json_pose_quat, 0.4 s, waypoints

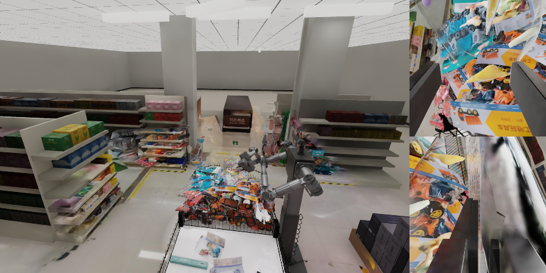R 588 -72 545, 64 71 -28, 56 -19 80, 4. L 591 59 563, 58 -51 -63, -78 -12 -62, 44. Camera 668 1935 1596, 14 -93 -34, -99 -15 0
{"right": {"position": [0.588, -0.072, 0.545], "rotation": [0.047, 0.487, 0.634, 0.599], "gripper": 0.004}, "left": {"position": [0.591, 0.059, 0.563], "rotation": [0.044, -0.614, 0.663, -0.426], "gripper": 0.044}}

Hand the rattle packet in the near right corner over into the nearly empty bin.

{"right": {"rotation": [0.046, 0.487, 0.634, 0.598], "gripper": 0.000}, "left": {"position": [0.556, -0.003, 0.590], "rotation": [0.051, -0.533, 0.727, -0.430], "gripper": 0.045}}
